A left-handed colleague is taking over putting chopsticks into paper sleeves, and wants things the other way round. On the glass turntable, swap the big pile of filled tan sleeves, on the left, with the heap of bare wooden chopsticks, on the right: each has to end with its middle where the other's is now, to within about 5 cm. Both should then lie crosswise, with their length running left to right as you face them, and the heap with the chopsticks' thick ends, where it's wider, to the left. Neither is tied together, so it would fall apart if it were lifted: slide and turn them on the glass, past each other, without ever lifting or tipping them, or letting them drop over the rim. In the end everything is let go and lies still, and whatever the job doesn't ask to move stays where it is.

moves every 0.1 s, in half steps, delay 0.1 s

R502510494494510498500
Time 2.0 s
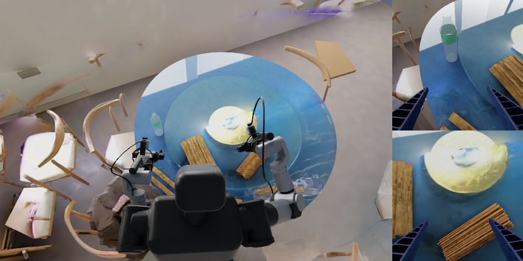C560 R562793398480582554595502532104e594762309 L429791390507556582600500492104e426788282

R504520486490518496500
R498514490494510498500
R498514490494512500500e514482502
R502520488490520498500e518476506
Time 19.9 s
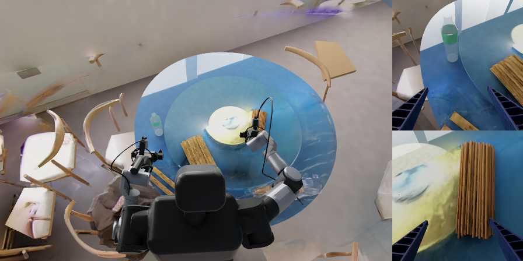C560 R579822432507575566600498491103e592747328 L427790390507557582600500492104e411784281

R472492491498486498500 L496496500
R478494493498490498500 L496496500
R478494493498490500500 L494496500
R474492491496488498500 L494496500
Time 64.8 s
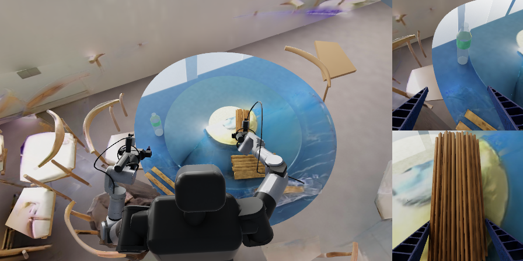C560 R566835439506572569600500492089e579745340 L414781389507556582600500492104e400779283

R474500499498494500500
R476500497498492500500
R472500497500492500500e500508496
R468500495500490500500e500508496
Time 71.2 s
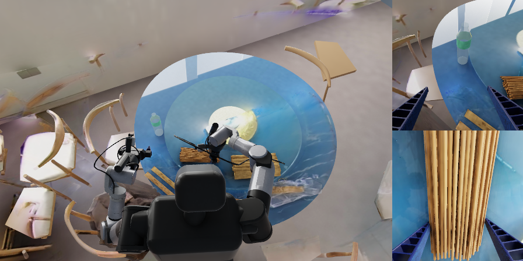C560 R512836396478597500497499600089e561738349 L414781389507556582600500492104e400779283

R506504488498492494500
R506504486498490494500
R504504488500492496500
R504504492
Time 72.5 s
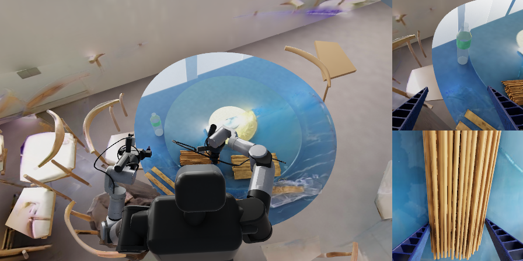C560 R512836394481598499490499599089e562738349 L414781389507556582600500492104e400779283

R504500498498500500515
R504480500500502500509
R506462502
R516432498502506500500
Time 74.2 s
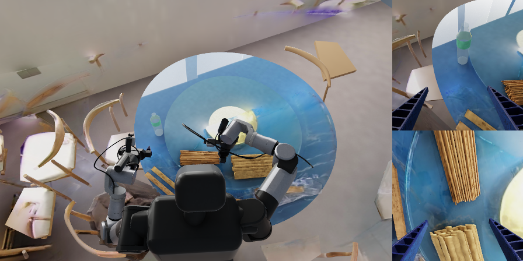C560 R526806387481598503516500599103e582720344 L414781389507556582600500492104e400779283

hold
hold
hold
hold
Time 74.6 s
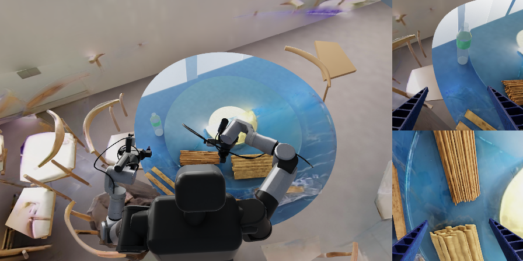C560 R526806387481598503516500599103e582720344 L414781389507556582600500492104e400779283

hold
hold
hold
hold
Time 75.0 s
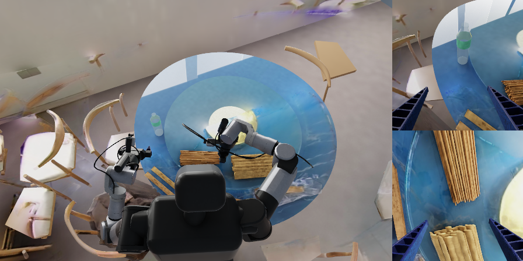C560 R526806387481598503516500599103e582720344 L414781389507556582600500492104e400779283

hold
hold
hold
hold
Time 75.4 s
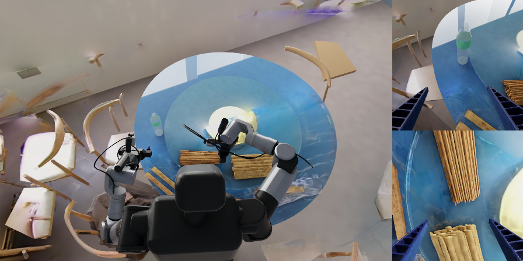C560 R526806387481598503516500599103e582720344 L414781389507556582600500492104e400779283

done
